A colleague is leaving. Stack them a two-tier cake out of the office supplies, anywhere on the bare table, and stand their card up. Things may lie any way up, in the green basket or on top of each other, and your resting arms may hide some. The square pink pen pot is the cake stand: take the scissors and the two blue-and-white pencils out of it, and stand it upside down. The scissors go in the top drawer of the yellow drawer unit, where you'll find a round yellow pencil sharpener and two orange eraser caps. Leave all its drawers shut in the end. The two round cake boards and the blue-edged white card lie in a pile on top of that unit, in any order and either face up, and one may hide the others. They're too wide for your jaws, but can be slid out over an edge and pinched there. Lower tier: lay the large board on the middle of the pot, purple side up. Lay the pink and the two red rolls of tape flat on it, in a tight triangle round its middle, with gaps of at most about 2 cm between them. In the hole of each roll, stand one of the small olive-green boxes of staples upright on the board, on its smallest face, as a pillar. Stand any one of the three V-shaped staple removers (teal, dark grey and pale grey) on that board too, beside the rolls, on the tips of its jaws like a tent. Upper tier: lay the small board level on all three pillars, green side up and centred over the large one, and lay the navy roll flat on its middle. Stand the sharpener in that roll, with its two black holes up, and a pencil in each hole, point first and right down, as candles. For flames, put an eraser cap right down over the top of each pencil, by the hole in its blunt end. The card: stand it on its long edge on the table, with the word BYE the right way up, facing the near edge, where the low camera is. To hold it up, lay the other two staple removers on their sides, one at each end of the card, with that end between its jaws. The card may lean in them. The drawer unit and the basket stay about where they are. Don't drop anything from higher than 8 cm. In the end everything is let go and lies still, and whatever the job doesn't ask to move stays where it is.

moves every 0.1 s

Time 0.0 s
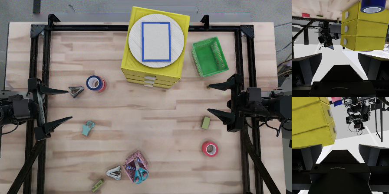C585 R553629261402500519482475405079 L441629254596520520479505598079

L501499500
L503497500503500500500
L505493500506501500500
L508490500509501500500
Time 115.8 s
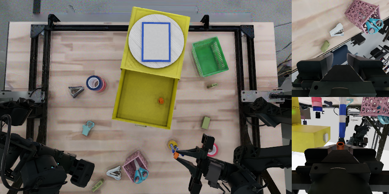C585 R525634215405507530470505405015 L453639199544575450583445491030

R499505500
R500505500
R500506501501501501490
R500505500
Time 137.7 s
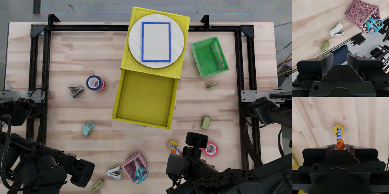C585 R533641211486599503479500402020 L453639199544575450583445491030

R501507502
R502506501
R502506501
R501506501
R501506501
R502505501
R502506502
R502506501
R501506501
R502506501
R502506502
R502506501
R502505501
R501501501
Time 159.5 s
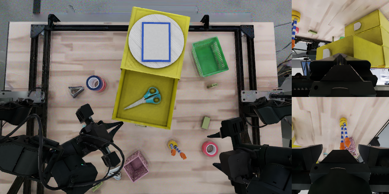C585 R551623221451587492517500402078 L484628240571557541450500586000

L502501510
L501500510
L502500513
L503500515
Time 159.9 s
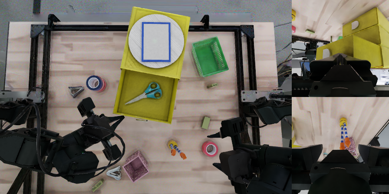C585 R551623221451587492517500402078 L484628245571557541450501586000

L502500514
L502500513
L502500514
L503500515501500500500
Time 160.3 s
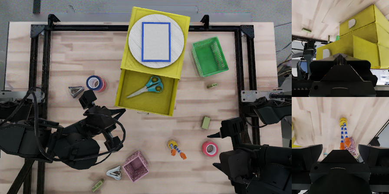C585 R551623221451587492517500402078 L485628251571557541450501586000

L502500514
L502500514
L502500514
L502500515
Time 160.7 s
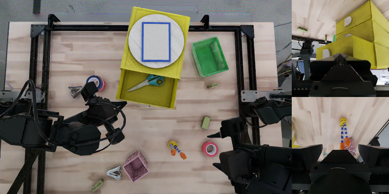C585 R551623221451587492517500402078 L486628256571557541450500587000

L502500513
L503500514
L503500514
L502500515
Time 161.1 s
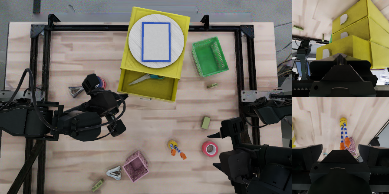C585 R551623221451587492517500402078 L487628262571557541450501587000

L502500514
L502500514
L503500514501501500500
L503500515
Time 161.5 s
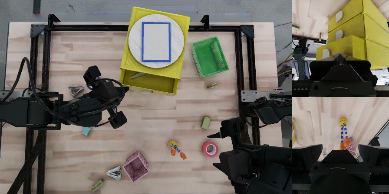C585 R551623221451587492517500402078 L488628268571557541450500587000

L503500513
L502500513
L502500515
L503500514
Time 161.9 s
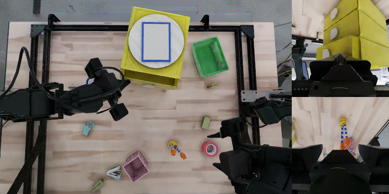C585 R551623221451587492517500402078 L489628273571557540451500587000

L502501512
L502500511
L502501511
L502499508
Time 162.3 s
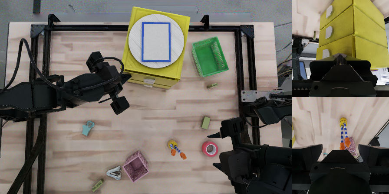C585 R551623221451587492517500402078 L490628277571557540451500587000

L501500505
L501500506
L501500504
hold
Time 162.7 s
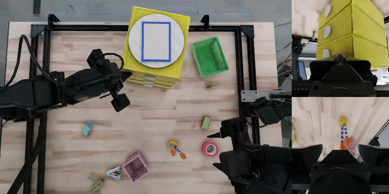C585 R551623221451587492517500402078 L490628279572557540451501587000

L496497498
L492494497
L490492495
L490493494
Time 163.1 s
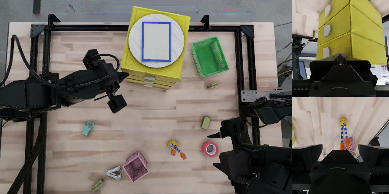C585 R551623221451587492517500402078 L487626278571557540451500587000

L491494495500500501540
L492493495500500500540
L495496497500500500540
L498499499500500500540
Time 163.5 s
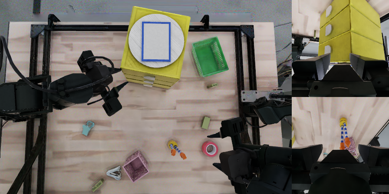C585 R551623221451587492517500402078 L485624276571557540451500587048

L500500500500500500537
L500500500500500500524
L499501500500500500509
hold
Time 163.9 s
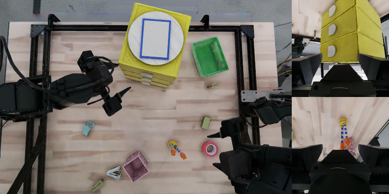C585 R551623221451587492517500402078 L485624276571557540451500587078

hold
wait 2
L503502496500502500500
L509507488499507500500
L518514475498515500500
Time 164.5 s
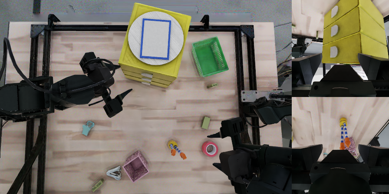C585 R551623221451587492517500402078 L487625273574557536456501590078

L524521462498522500500
L527526451498528499500
L525529441498532498500
L520530434498536496500
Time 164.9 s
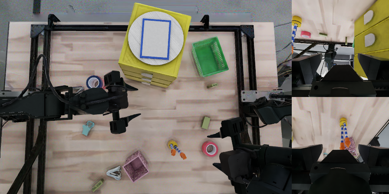C585 R551623221451587492517500402078 L497636253583556502494505600078

L512530429498538494500
L503529427498539493500
L493527429498539492500
L485524434498538491500
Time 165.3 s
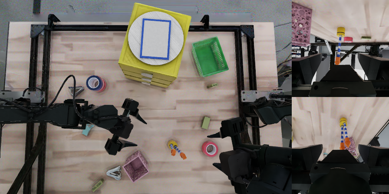C585 R551623221451587492517500402078 L497647225577547456546506588078

L479521442498535491500
L476517451498530491500
L476514461498524492500
L479510472498518494500
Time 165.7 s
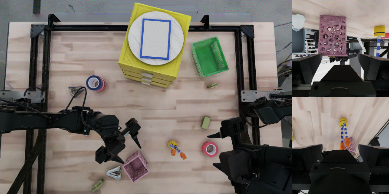C585 R551623221451587492517500402078 L489653207559537428577502564078

L487505483499511497500
L494503493500505499500
L498501498
hold
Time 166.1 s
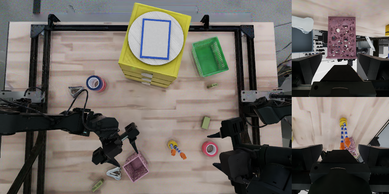C585 R551623221451587492517500402078 L486654204554535424581501558078

hold
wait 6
L504501495
L507503491
L505502493
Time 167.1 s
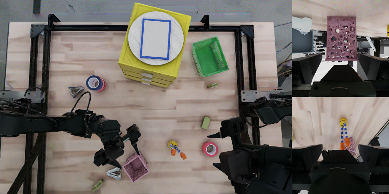C585 R551623221451587492517500402078 L488655202554535424582500558078

L505504493
L507505491499501500500
L506504491
L506504492
